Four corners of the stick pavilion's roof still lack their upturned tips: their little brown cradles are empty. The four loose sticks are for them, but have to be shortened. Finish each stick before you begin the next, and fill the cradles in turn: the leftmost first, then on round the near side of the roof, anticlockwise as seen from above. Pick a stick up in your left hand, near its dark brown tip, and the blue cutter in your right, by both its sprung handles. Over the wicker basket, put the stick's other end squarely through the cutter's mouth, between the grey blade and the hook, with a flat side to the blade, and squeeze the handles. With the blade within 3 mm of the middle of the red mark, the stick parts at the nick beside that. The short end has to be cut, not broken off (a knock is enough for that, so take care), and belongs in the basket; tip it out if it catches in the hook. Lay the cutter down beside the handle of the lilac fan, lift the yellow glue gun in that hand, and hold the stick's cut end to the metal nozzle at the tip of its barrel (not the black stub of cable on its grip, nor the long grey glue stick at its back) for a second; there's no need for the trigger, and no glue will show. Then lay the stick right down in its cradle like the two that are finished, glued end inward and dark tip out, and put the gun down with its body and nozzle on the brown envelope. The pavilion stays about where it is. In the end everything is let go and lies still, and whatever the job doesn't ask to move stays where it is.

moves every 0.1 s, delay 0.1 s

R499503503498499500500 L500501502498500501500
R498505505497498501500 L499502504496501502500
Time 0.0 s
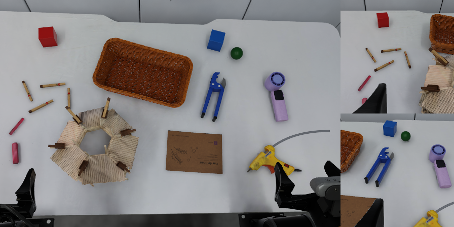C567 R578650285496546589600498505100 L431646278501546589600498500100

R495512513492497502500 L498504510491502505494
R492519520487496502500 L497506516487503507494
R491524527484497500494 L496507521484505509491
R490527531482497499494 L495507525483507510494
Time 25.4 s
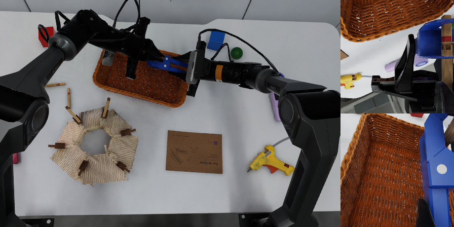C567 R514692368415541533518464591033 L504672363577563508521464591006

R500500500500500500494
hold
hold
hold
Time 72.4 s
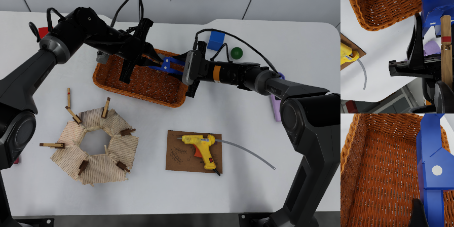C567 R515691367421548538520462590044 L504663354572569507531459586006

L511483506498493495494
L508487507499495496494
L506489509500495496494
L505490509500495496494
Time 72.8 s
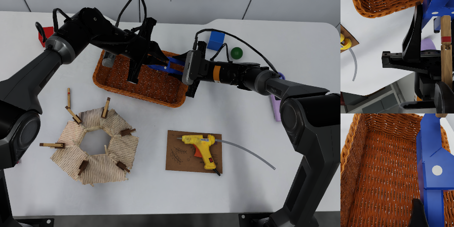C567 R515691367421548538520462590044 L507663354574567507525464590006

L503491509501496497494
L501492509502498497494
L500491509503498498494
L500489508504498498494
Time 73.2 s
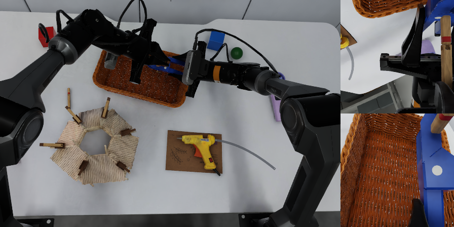C567 R515691367421548538520462590044 L507665355575566506522467592006

L499486508505498498494
L499485508505498498494
L499485507505499498494
L499486507504499498494
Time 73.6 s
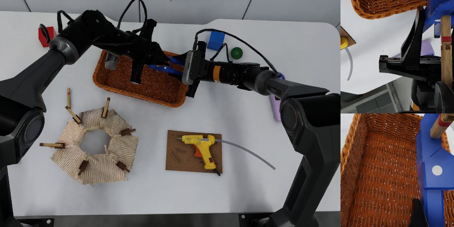C567 R515691367421548538520462590044 L508665356575566507521466592006

L499486506504499498494
L499489504503499499494
L499492502
L499494501
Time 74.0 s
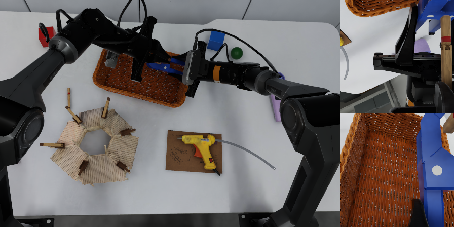C567 R515691367421548538520462590044 L508663357576565509520464591006

L499497501
hold
hold
hold
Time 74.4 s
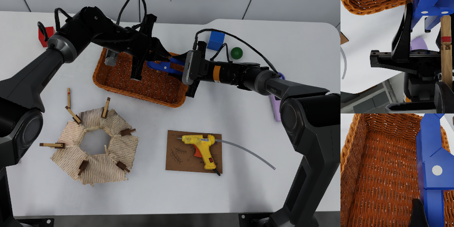C567 R515691367421548538520462590044 L508662357576565510520463591006

hold
L499502501
L499504502
L497509504501501500494
L496514506
L495518508
L496521508
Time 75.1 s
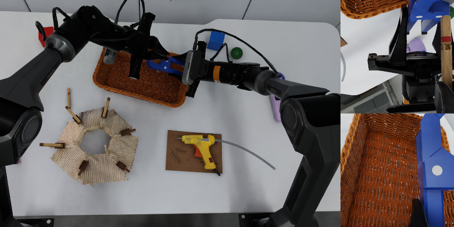C567 R515691367421548538520462590044 L506663359576564511521461590006

L497519506
L498516505
L499514505
L499514505499501500494
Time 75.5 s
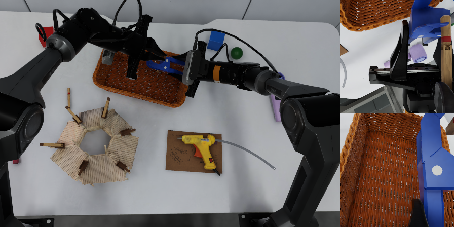C567 R515691367421548538520462590044 L505667360576565510521461590006

L499514505
L499514504
L499513503
R500500500500500500495 L500511501
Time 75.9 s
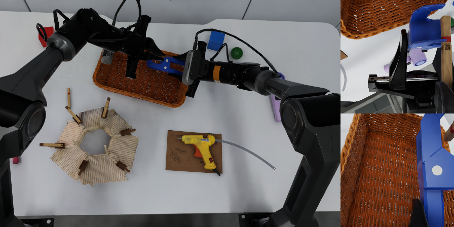C567 R515691367421548538520462590044 L504669362575565510522461589006

R500500500500500500495 L501509500
L502507500
L502507500
L501507500
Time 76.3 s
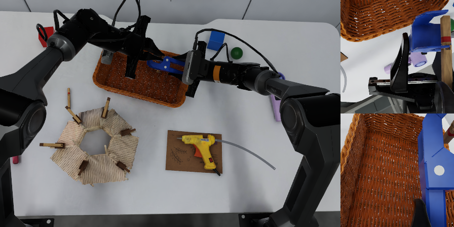C567 R515691367421548538520462590041 L504670362576565510522461590006

L501506499
L501504499
L500502499
hold
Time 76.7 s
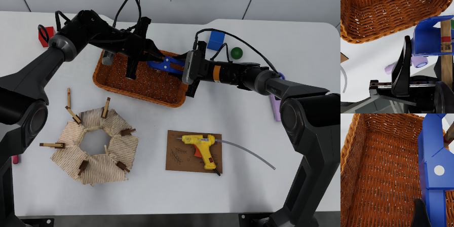C567 R515691367421548538520462590041 L504671362576565509522462590006

hold
hold
R501500500500500500493
R500500500500500500493
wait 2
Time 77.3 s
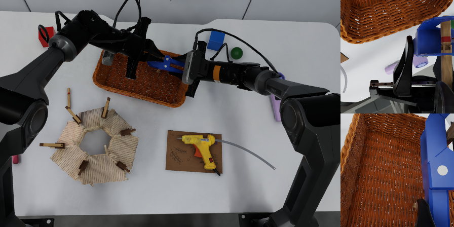C567 R515691367421548538520462590037 L504671362576565509522462590006

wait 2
R500500500500500500490
R500500500500500500490
R500500499500500500494
hold
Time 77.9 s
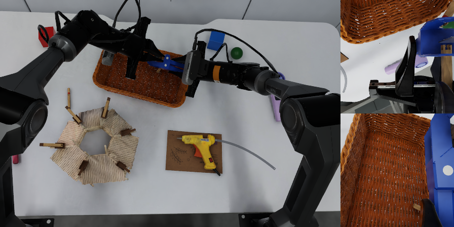C567 R515691367421548538520461590029 L504671362576565509521462590006

hold
hold
hold
hold
